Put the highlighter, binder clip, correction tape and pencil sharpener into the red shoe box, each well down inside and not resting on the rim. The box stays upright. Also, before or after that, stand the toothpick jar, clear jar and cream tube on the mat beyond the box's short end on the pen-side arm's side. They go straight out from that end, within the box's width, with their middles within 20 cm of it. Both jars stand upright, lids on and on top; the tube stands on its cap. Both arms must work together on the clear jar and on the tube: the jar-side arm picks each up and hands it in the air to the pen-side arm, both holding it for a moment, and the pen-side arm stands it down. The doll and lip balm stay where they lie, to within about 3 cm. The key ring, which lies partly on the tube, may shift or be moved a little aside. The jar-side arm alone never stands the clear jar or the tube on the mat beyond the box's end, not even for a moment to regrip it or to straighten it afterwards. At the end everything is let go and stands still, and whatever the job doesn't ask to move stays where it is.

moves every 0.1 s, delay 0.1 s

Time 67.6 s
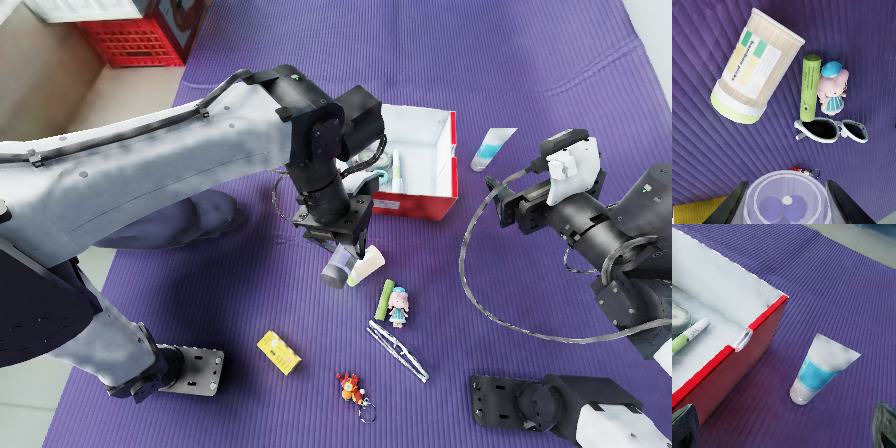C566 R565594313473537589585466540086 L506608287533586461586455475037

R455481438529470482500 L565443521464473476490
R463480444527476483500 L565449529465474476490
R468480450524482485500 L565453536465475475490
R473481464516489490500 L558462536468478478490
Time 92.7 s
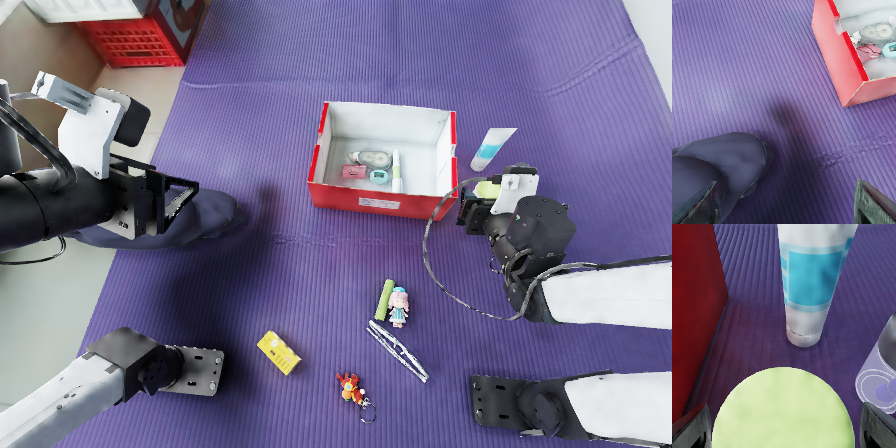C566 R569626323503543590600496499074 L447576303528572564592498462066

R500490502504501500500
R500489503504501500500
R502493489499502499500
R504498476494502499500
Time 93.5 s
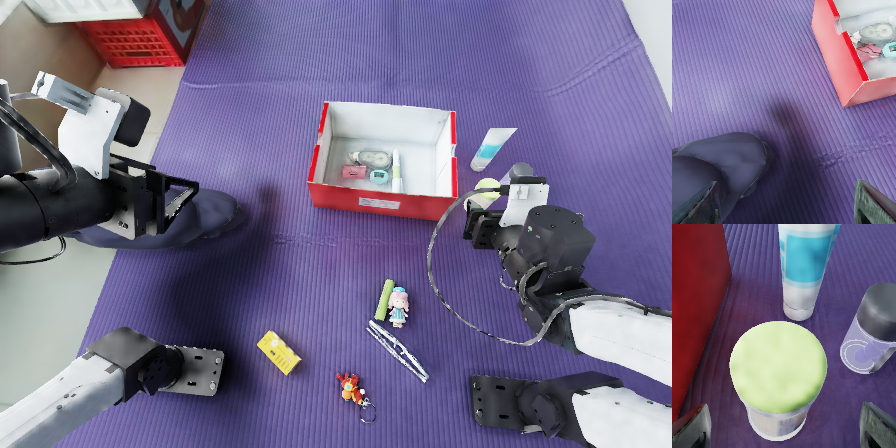C566 R569621314503548588600494500074 L447576303528572564592498462066

R503464472497503499500
R502455480500503500500
R499449492505502502500
R499448500509502503500
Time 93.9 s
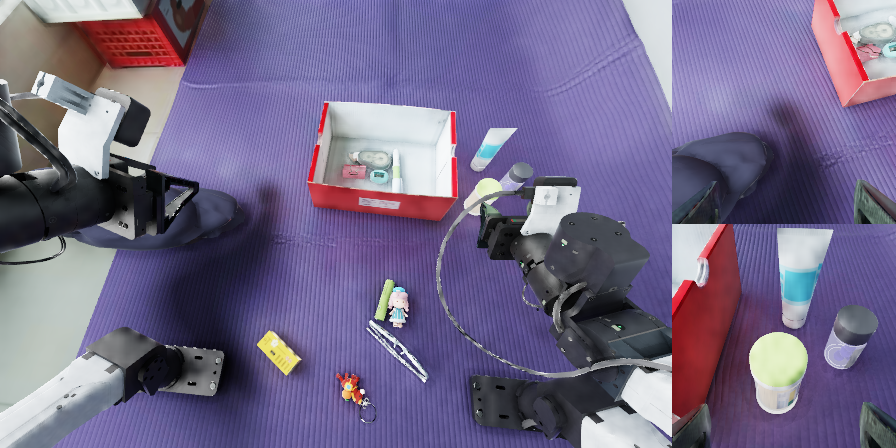C566 R568608306503547588600493500074 L447576303528572564592498462066

R500465502507502503500
R500477502506502502500
R500482501506502502500
R500481502506502502500
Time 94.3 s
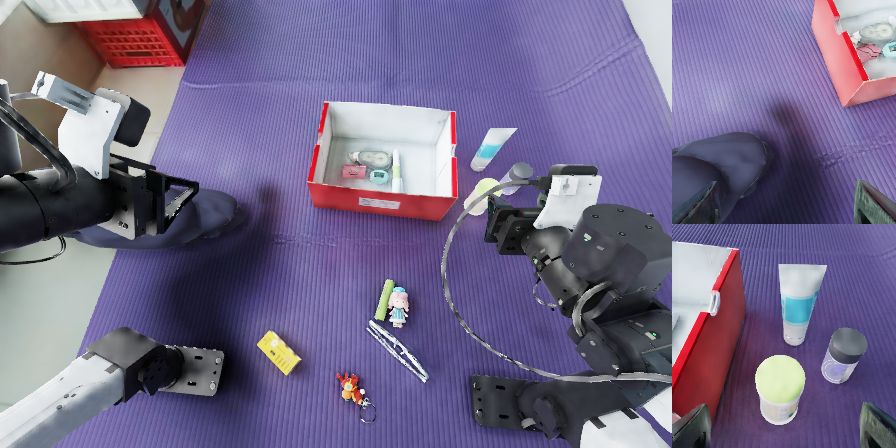C566 R568602306502546589600494501074 L447576303528572564592498462066

R501480503507503503500
R501479503507503503500
R501479503507503503500
R501479503507503503500
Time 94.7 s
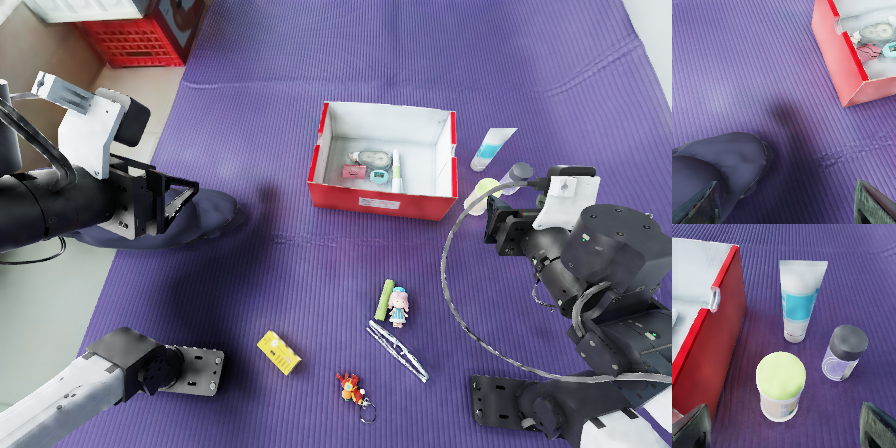C566 R568602306502547588600494501074 L447576303528572564592498462066

R501478503508502503500
R501477504508502503500
R500478504508502502500
R500478504508502502500
R501478504508502502500
R501478504508502502500
R501478504508502502500
R500478504508502502500
R500478504508502502500
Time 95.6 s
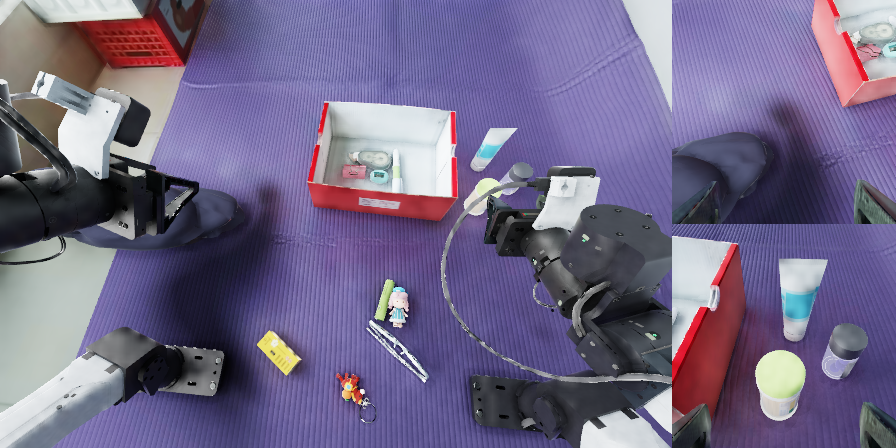C566 R568602305503547588600494500074 L447576303528572564592498462066

R500479504507502502500
R500480504507502503500
R500480504507502503500
R500481504507502502500
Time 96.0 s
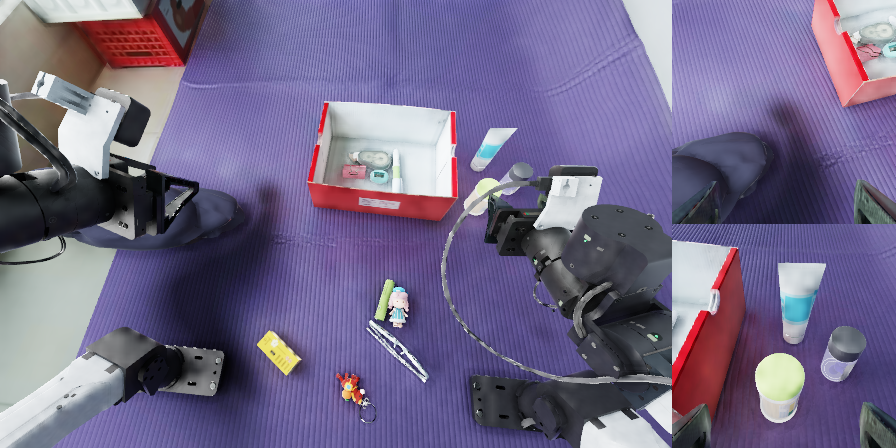C566 R568602306503546589600494500074 L447576303528572564592498462066

R500481504507502502500
R500481504507502502500
R500481504507502502500
R500481504507502503500
R500483504506501503500
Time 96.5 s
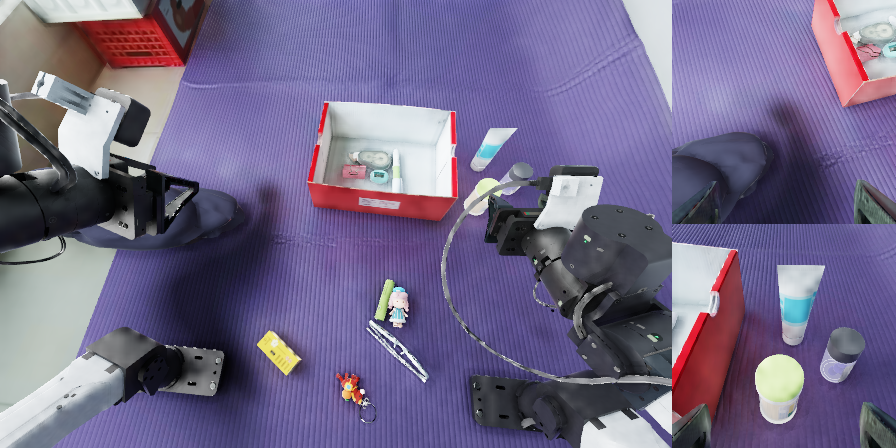C566 R568601306503545589600494500074 L447576303528572564592498462066

R501485503505501502500
R500486503505501502500
R500486503505501502500
R501487503505501502500
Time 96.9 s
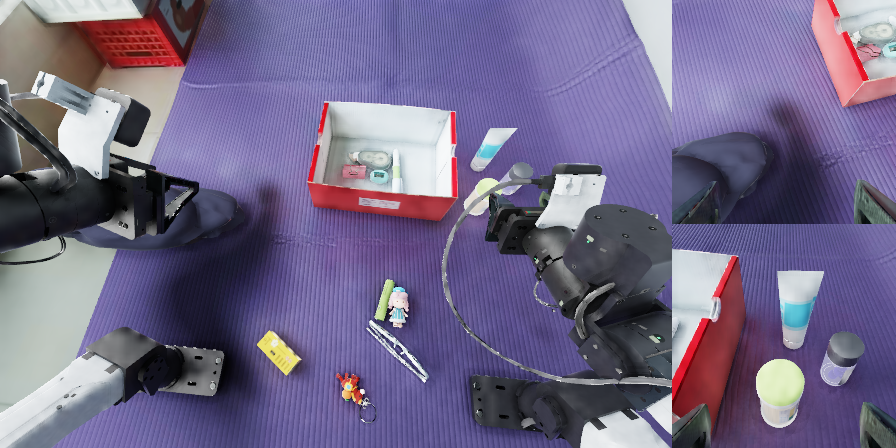C566 R568600306503544590600494499074 L447576303528572564592498462066

R501487503505501502500
R500487503505501502500
R500487503505501502500
R501488503504501502500
R501487503504501502500
R500487503504501502500
R500488503504501502500
R500489502504501502500
R501490502504501502500
R501490502504501502500
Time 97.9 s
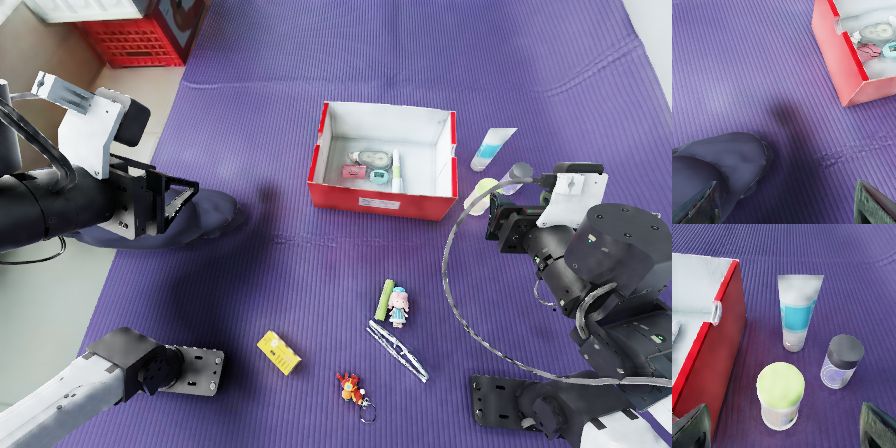C566 R568599306503544590600494499074 L447576303528572564592498462066

R501490502504501502500
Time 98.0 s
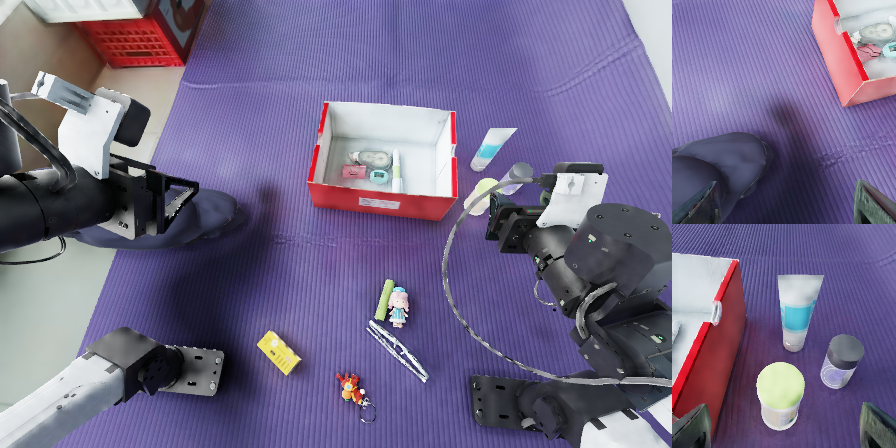C566 R568599306503544590600495499074 L447576303528572564592498462066

done
